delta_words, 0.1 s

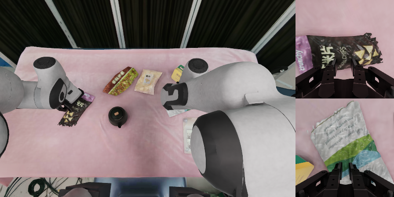R 191 825 358, 4 100 7, -14 8 -99, 14. L -376 812 299, -9 99 -12, -50 -15 -85, 28. Camera 851, 1 92 39, 100 -1 0

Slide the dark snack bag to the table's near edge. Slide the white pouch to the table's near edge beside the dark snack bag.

R left 2 down 5 near 7 tipnear 1 open 1 L down 2 near 6 tipaway 0 open 1
